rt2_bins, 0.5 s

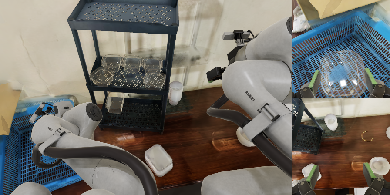R 355 -363 413, 50 2 -87, -1 -100 -3, 90. L 397 339 166, 25 73 -64, 94 -34 -1, 88. Camera -117 -2 925, 64 -12 -76, -18 -98 0

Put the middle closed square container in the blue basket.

0 128 128 128 128 128 128 2 119 176 103 130 128 160 45
